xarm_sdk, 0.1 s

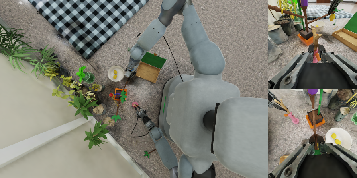R 367 -178 181, 18 54 -82, 95 -32 0, 9. L 274 36 136, 65 -62 -44, -69 -73 0, 14. Camera 286 -44 1251, 2 -6 -100, -99 -15 -1
right.set_servo_cartesian([367.2, -178.2, 181.3, -179.8, -34.5, 71.5])
right.set_gripper_position(75)
left.set_servo_cartesian([273.7, 35.8, 136.3, 179.4, -63.7, -42.7])
left.set_gripper_position(114)

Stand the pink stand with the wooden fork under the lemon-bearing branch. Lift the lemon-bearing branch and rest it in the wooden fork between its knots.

right.set_servo_cartesian([370.5, -169.0, 204.0, -179.9, -35.1, 71.7])
right.set_gripper_position(16)
left.set_servo_cartesian([286.6, 7.3, 139.1, 179.0, -64.1, -42.8])
left.set_gripper_position(53)
